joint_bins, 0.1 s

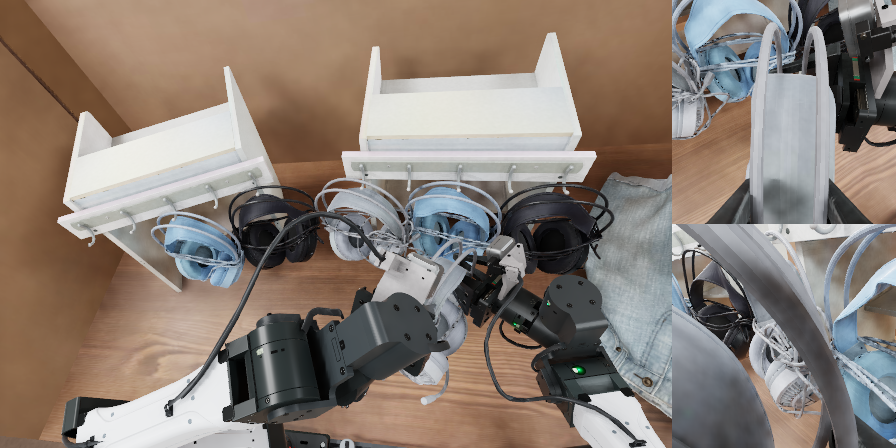R joints 13 55 27 21 -38 7, 287 -77 267, 63 77 -11, 75 -63 -21, 38. L joints -70 71 87 -61 -26 -29, 183 -20 359, 64 -43 -64, -51 -86 7, 31. Camera -9 -15 859, 53 20 -82, 11 -98 -17

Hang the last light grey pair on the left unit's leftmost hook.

127 128 128 128 128 129 0 128 127 128 128 128 128 158
